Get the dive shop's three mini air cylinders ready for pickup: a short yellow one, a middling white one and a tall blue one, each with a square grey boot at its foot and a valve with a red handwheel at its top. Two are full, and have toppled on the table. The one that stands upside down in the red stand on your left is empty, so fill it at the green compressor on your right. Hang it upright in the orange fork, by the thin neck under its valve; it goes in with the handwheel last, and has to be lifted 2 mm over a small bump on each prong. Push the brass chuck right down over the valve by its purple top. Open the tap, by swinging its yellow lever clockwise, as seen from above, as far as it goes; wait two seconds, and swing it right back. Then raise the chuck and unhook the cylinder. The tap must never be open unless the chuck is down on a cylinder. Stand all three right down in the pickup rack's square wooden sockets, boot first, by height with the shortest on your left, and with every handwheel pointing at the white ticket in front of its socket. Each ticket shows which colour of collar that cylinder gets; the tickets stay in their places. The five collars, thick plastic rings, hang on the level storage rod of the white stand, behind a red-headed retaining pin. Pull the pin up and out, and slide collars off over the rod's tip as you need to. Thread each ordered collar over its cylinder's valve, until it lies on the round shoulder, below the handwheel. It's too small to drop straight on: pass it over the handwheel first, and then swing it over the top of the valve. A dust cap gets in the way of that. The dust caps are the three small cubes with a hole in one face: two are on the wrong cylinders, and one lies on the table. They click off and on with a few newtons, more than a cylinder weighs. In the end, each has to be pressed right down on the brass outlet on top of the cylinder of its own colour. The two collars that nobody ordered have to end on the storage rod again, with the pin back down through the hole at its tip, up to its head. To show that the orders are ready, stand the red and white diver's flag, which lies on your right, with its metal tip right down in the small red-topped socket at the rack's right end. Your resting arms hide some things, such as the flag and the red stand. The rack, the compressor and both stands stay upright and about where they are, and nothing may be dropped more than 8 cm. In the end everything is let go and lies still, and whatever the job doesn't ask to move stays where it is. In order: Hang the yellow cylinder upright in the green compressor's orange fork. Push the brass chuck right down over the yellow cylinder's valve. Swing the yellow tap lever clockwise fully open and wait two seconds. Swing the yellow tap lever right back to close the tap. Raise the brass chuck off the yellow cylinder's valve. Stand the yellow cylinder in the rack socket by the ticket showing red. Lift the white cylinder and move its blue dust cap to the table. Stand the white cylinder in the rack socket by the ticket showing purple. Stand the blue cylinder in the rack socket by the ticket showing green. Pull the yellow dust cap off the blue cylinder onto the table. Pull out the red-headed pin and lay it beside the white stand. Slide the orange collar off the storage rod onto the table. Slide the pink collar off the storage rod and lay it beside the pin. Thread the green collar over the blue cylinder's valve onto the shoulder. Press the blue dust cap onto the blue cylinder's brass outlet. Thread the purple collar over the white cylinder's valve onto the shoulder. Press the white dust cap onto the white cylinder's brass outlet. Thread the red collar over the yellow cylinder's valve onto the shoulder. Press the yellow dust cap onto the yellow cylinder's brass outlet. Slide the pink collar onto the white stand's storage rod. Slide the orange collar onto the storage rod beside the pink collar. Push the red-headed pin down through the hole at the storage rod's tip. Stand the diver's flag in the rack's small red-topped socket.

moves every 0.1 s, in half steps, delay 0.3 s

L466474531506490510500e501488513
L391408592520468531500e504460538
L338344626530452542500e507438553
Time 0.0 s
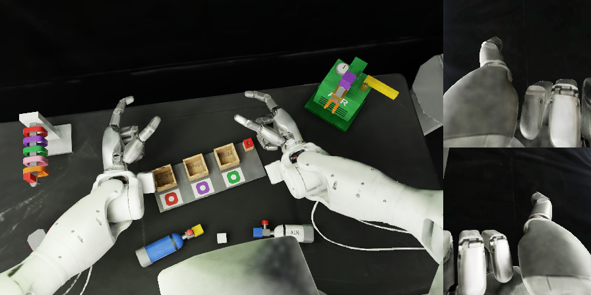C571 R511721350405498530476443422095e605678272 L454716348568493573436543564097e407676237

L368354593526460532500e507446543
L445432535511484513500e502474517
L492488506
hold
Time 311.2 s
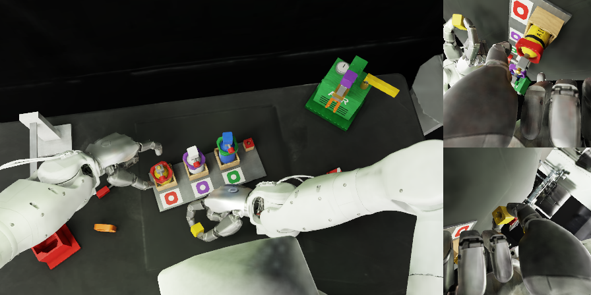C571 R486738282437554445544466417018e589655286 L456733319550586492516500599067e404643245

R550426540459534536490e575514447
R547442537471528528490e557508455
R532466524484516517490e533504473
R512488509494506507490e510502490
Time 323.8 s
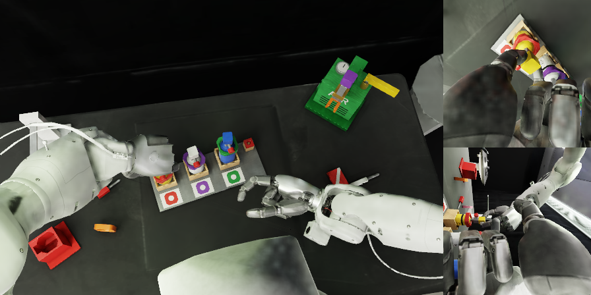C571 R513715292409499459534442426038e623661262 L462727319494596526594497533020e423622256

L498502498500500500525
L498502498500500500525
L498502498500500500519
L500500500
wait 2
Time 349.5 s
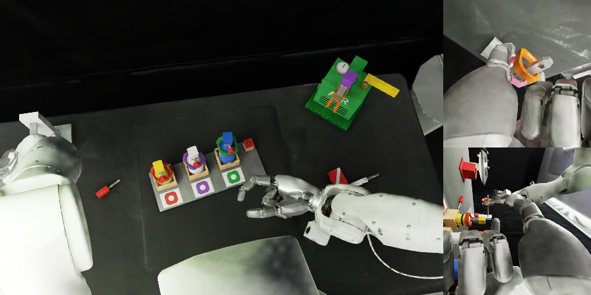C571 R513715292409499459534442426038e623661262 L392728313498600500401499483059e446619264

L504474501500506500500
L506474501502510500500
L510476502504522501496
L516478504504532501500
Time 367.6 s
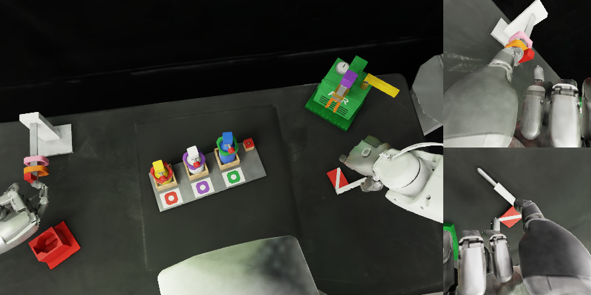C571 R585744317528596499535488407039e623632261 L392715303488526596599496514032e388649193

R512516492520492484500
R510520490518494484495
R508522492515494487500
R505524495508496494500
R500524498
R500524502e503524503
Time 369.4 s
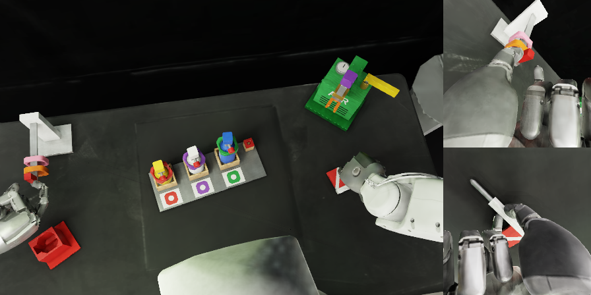C571 R588757315540591515539498408009e622640264 L392715303488526596599496514032e388649193

R500474502
R500474500
R500474500500500502493e522502468
R500474502499500504493e524504466
R498476508495504513493
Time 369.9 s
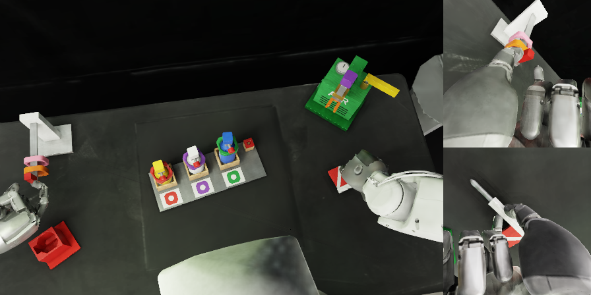C571 R587751315540591514539497408009e625639260 L392715303488526596599496514032e388649193

R497478512489504520493
R498478516488506526493
R498480518488506528493
R500488510495504515493
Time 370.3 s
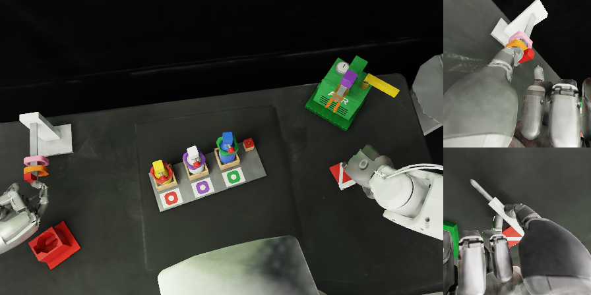C571 R587746317532594510538497408009e628639255 L392715303488526596599496514032e388649193

R500496502
hold
hold
hold
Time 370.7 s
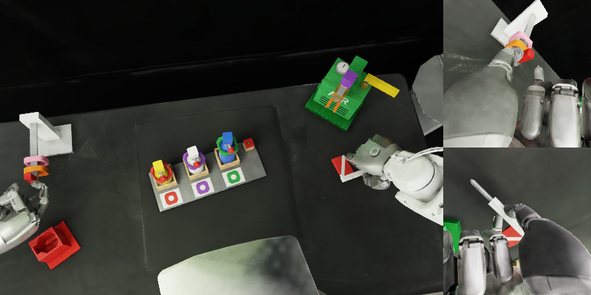C571 R587744319520598504536496407009e630639252 L392715303488526596599496514032e388649193

R496500501499500504493e500500502
R481500502498500510493e496500507
R462500504494502517493e492502517
R443500506492504525493e486504524
R424498510493504533493e483508529
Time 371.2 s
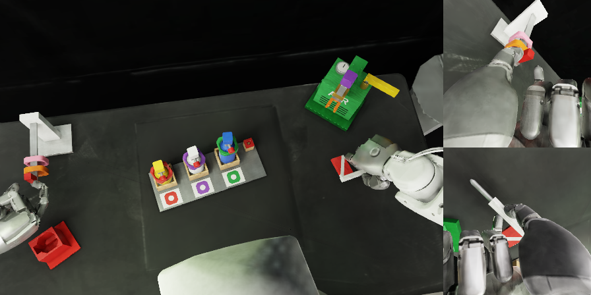C571 R583744319515599502535497407009e629640254 L392715303488526596599496514032e388649193

R407494512491506541493e480512534
R394490515489508547493e477518538
R385484519492510552493e473524539
R380478522492512554493e471532539
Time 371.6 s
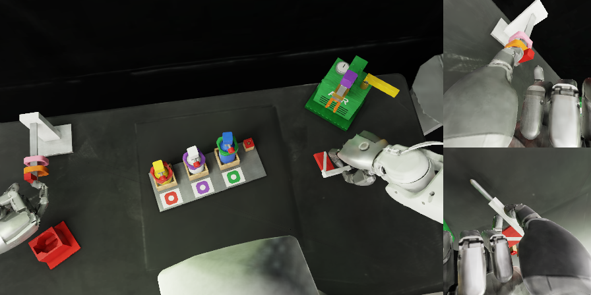C571 R569743321492600497532500405009e626642259 L392715303488526596599496514032e388649193

R381474527492516556493e469540536
R387472530493520558493e470546534
R398470532494524556493e469550530
R414472536494526552493e470552522
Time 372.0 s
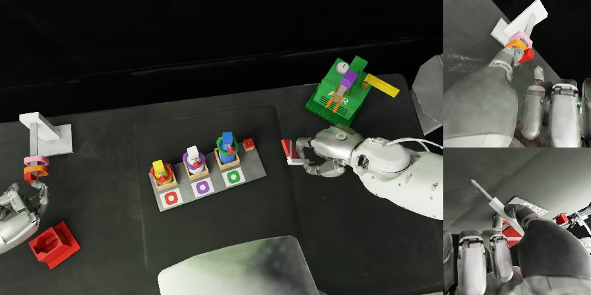C571 R543738326452588494521505402009e620648267 L392715303488526596599496514032e388649193

R430476536493528548493e472552516
R447482533493528541493e475550511
R464490531494526536493e478546507
R478496526494524527493e483538504
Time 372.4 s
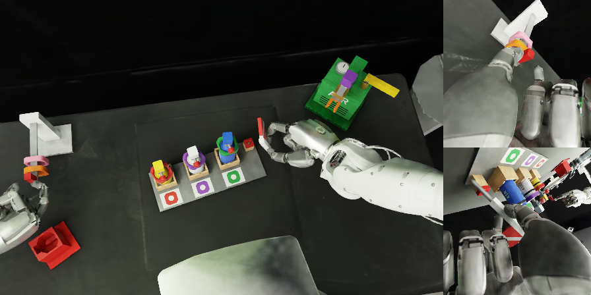C571 R523731335419559505496504400009e614660272 L392715303488526596599496514032e388649193

R486498517496518520493e487528501
R493498511498510510493e494516501
R497500503e498506500
hold
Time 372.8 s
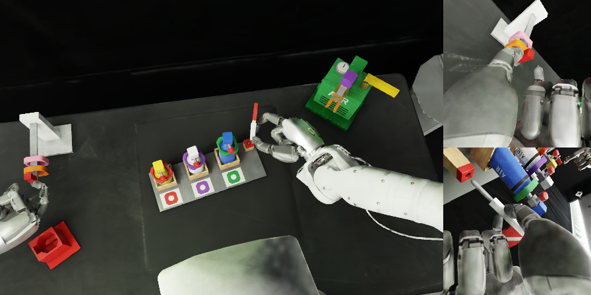C571 R518730340412544516481498402009e611666273 L392715303488526596599496514032e388649193

hold
hold
hold
R500508500
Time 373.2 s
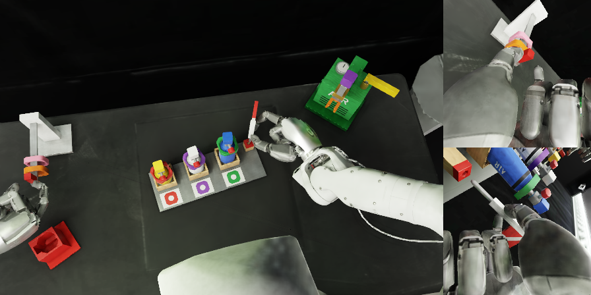C571 R518730340412543517480498402009e610668273 L392715303488526596599496514032e388649193

R500516500
R498512500
R498512500
R500514500
R500510500
R500508500
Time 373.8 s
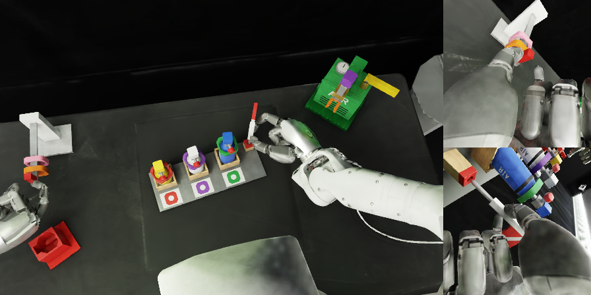C571 R518733340412544517480498402009e609670273 L392715303488526596599496514032e388649193

R500510500e500516492
R500512500e500518492
R502510500
R500506500
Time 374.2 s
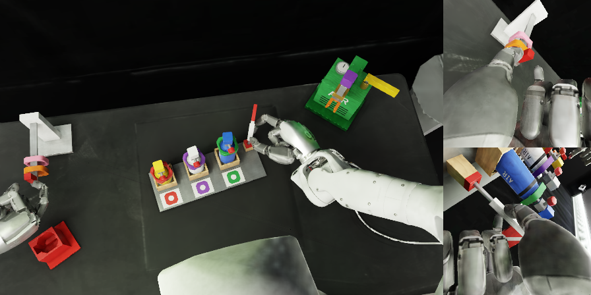C571 R517735340412543517480498402009e608671273 L392715303488526596599496514032e388649193

R500508500
R500508500
R500508500
R500506500
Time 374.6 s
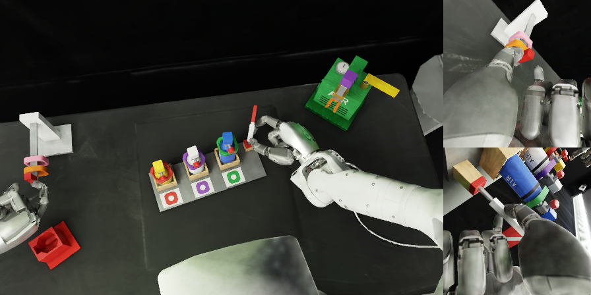C571 R518737340412544517480498402009e608673273 L392715303488526596599496514032e388649193

R500506500
R500504500
R500504500e502512492
R500506500e502514490
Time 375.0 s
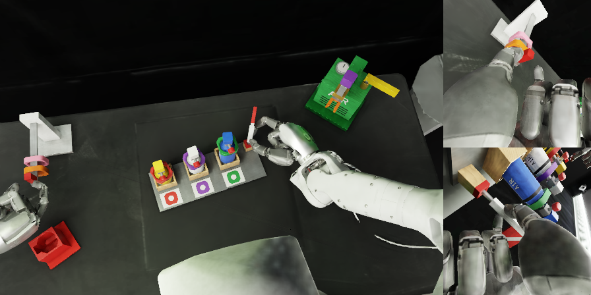C571 R518739340412544517480498402009e607675272 L392715303488526596599496514032e388649193

R502508498
R500506500
R500508500
R500508500
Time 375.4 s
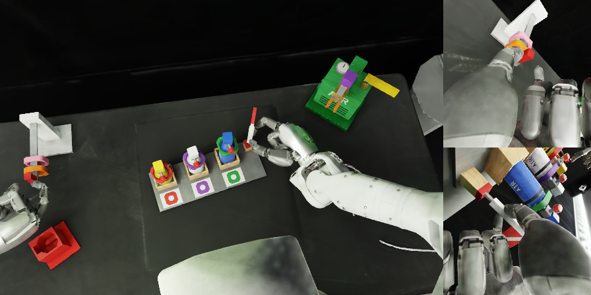C571 R518740340412543517480498402009e607676271 L392715303488526596599496514032e388649193

R500506500
hold
hold
hold
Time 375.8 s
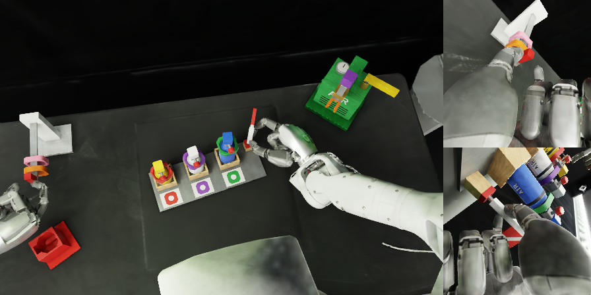C571 R518741340412544517480498402009e607677271 L392715303488526596599496514032e388649193

hold
R500500500500500502525 L498492508
R500500500500500502525 L499484514
R511502496500500500518 L499480514
R520502494 L497482514
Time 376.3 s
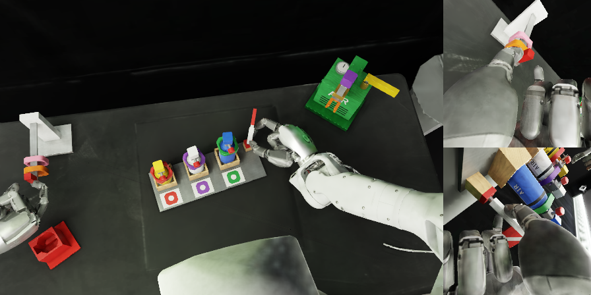C571 R518741340411543517480497402012e607677271 L392715304488527596599496514032e388649193

R515502497 L498490508
R513502499 L500490508
R517502496 L500488510
R517502498 L500488510
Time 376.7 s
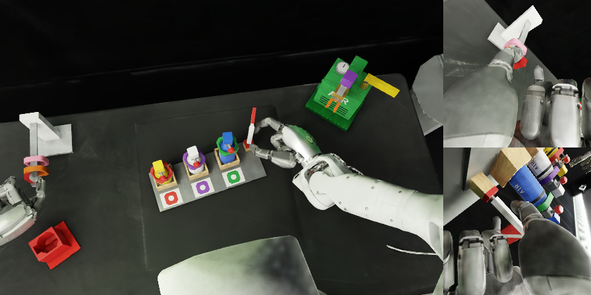C571 R521742339411543517480497402030e608677270 L391711307488526596599496514032e388649194

R515500497e512506484 L498490508
R515498497e514506485 L498490508
R515498497 L498490508
R511496498 L501490506
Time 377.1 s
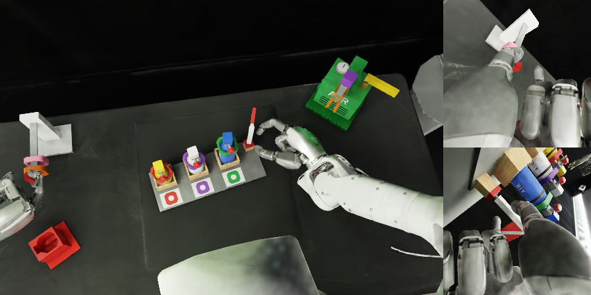C571 R523742339411543517480498402030e610677269 L391709308488526596599496514032e388649195

R509496498 L501496504
R506494499
R506492499
R504494499
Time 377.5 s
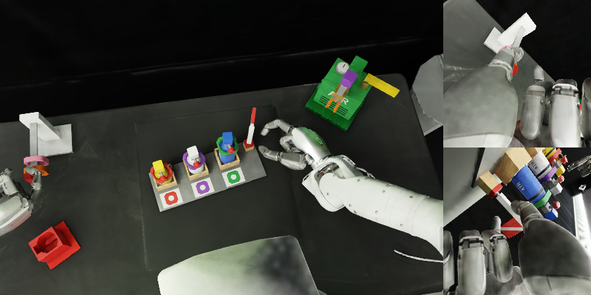C571 R526741338411543517480497402030e612677267 L391707309488526596599496514032e388649195

R504494499
R504494499
R504498499
R504498499e507506489
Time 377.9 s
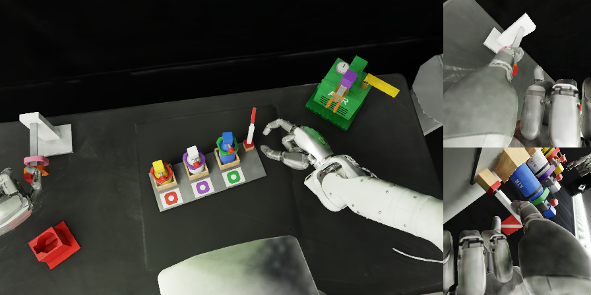C571 R527740338411543517480497402030e613676266 L391708310488526596599496514032e388649195

R504496499e507506489
R506496499
R506496499
R504496499
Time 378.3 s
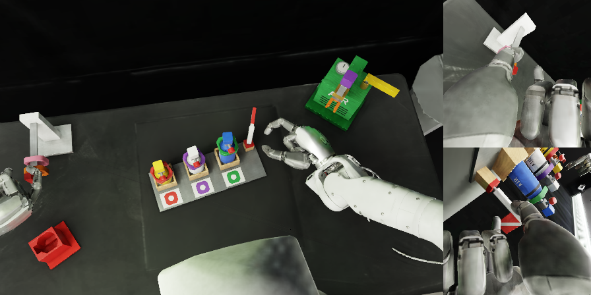C571 R528739338411543517480498402030e614676265 L391708310488526596599496514032e388649195

R504494499
R504494499
R504496501
hold
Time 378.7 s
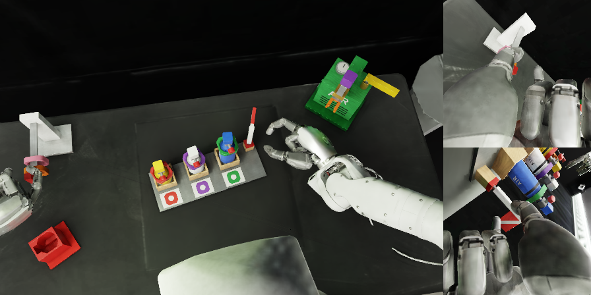C571 R529738338411543517480497402030e615675265 L391708310488526596599496514032e388649195

hold
hold
hold
hold
